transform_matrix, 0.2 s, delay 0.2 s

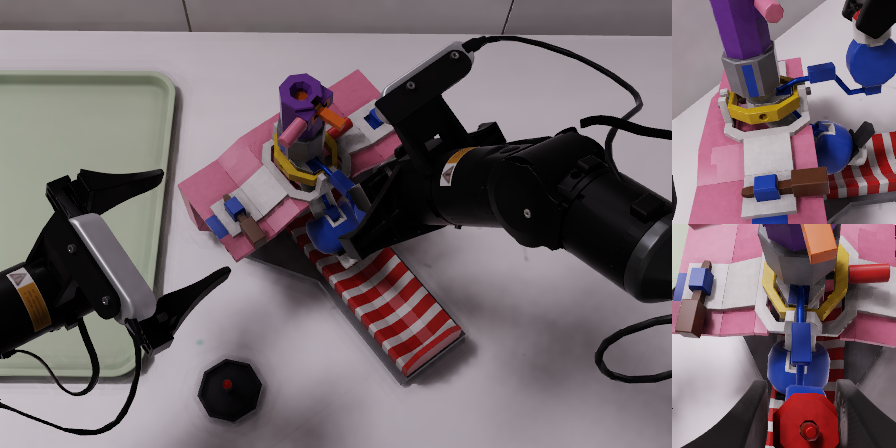R 325 -29 195, 39 48 -79, 69 -72 -9, 28. L 283 138 197, 60 -74 -31, -80 -59 -15, 98. Camera -28 -8 864, 43 2 -90, 2 -100 -1
right matrix: 0.610 0.689 0.392 0.325 0.507 -0.719 0.476 -0.029 0.610 -0.092 -0.787 0.195; gripper: 0.028
left matrix: 0.073 -0.797 0.600 0.283 -0.339 -0.586 -0.736 0.138 0.938 -0.150 -0.313 0.197; gripper: 0.098

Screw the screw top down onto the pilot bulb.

right matrix: 0.667 0.598 0.445 0.323 0.436 -0.797 0.417 -0.027 0.604 -0.085 -0.793 0.195; gripper: 0.017
left matrix: 0.074 -0.797 0.599 0.283 -0.340 -0.585 -0.736 0.138 0.938 -0.149 -0.314 0.197; gripper: 0.099
